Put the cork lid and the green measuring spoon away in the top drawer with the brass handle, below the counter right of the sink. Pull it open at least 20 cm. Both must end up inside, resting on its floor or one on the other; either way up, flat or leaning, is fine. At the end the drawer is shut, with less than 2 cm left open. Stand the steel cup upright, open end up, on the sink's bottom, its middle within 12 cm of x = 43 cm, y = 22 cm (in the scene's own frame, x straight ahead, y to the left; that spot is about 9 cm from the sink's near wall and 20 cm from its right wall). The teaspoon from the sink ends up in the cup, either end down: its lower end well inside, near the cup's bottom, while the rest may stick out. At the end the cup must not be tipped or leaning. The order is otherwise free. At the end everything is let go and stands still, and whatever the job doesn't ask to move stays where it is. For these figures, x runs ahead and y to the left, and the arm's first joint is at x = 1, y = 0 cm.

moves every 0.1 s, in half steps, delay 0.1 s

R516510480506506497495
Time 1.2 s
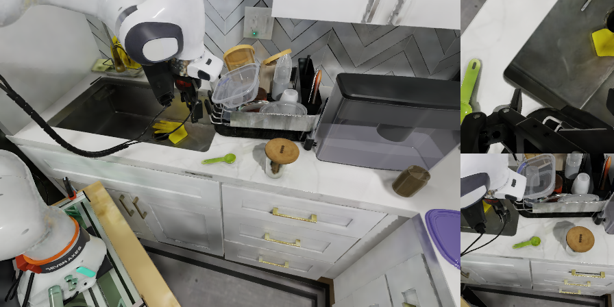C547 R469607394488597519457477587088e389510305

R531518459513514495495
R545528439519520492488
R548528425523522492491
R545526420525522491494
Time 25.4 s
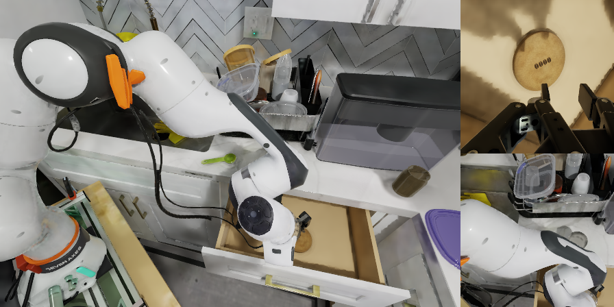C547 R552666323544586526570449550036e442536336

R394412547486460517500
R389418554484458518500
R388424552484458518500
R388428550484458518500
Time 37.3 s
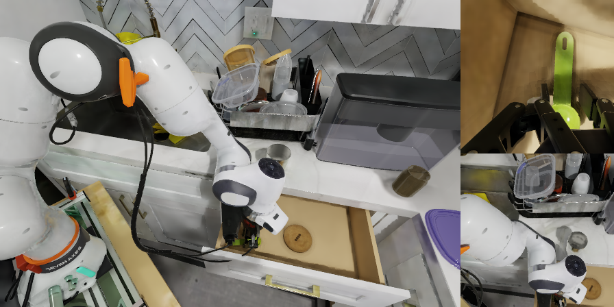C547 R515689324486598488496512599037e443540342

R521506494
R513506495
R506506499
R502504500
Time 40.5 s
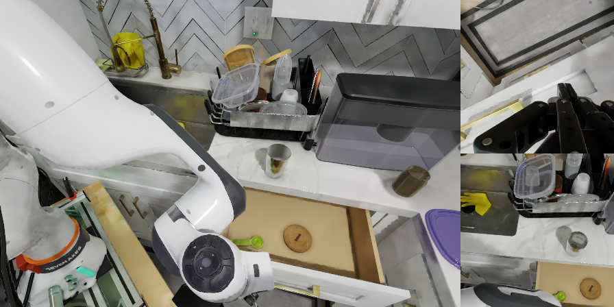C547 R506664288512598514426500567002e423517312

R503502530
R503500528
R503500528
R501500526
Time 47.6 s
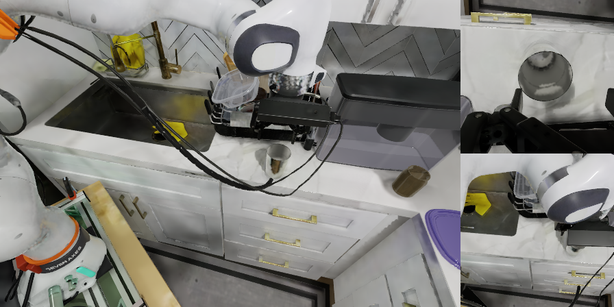C547 R533608361500600502401499517086e421518323

R522504486
R524500486
R524496486
R524494486
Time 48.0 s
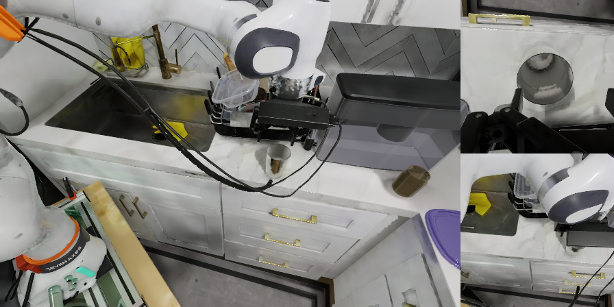C547 R533609361499600502401498517086e421518323

R524494486
R524494486
R521494488
R517498490
R511500493
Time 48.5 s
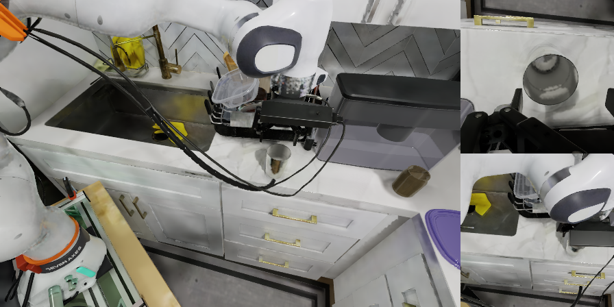C547 R535608360500600500401500517086e422519324

R504500496
hold
hold
R496498502
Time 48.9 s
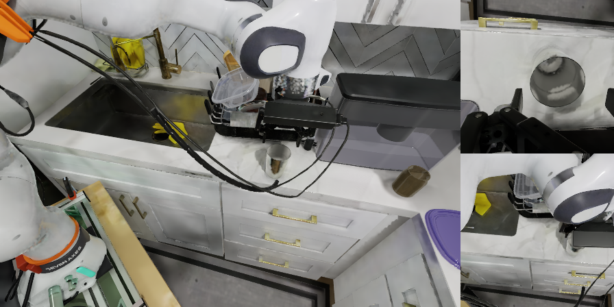C547 R536609360501600500402501517086e423519324

R494498499
R494498497
R494498497
R494500497
R496498500
R496498500
hold
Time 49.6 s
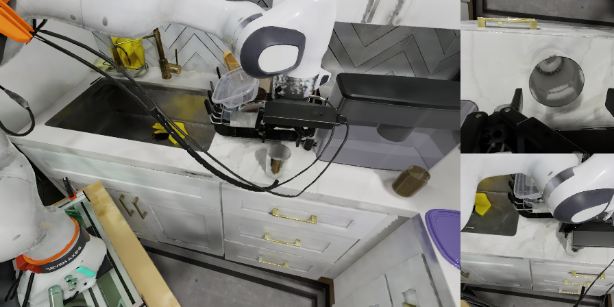C547 R536609360500600500401500517086e423519324

hold
R502520500
R504542502
R506564503
R508582503
R510582505
R510576505
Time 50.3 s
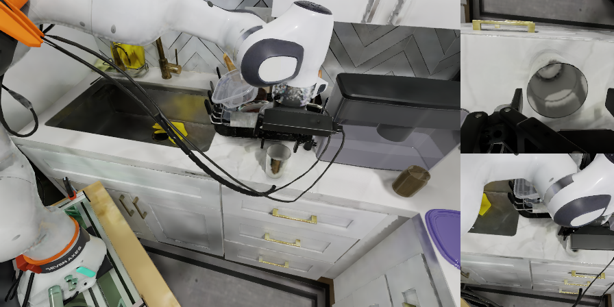C547 R536617359498600498402499517086e425520325

R509552507504500496460
R507530507506500497460
R507516507506500497460
R507510509506500497460
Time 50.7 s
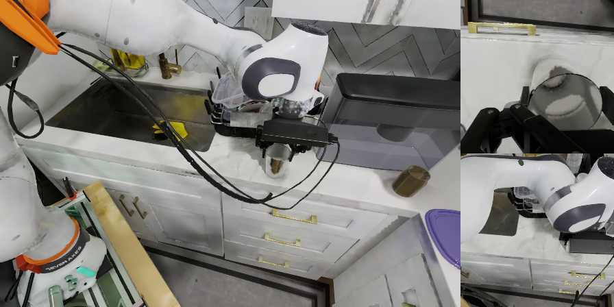C547 R536622359498600497402499517068e427521327

R507510509506500497460
R507510509506500497460
R505510509506500497460
R502510504
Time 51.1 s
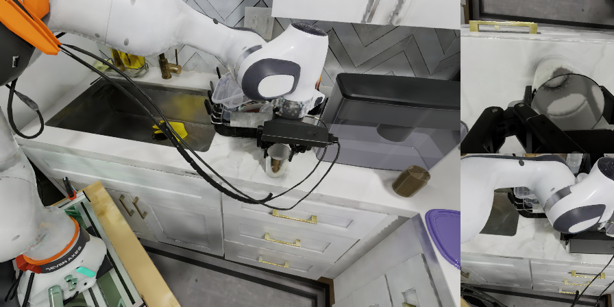C547 R537622360499600499402500518068e427521327

R500510502
R498510500
R496510500
R490480501
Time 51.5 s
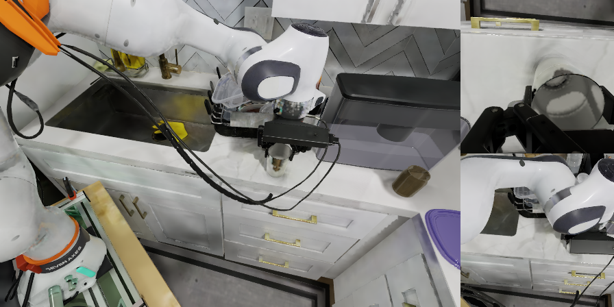C547 R537622360500600500402500518068e426521326

R486452502
R471432505
R457414505
R458426501
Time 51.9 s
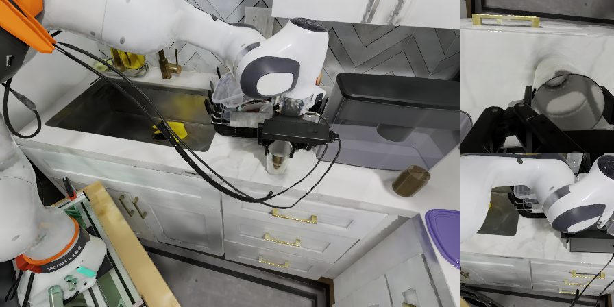C547 R536618361501600502401501517068e425520325

R464446496
R473468491494502503490
R479484490492502503490
R487490493494502501490
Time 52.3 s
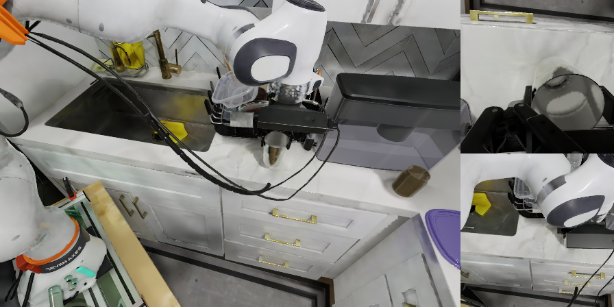C547 R533612361500600502401500517068e421518323

R492492497
R496494498
R500494496
R502496496
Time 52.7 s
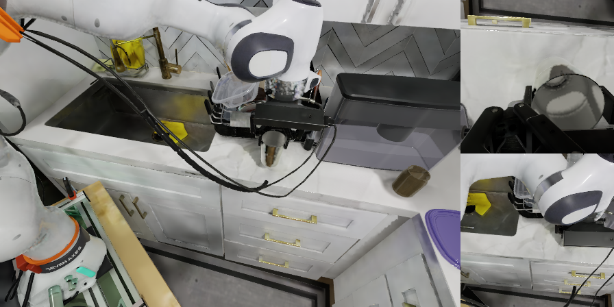C547 R531611361500600500402500517068e420518323

hold
hold
hold
hold
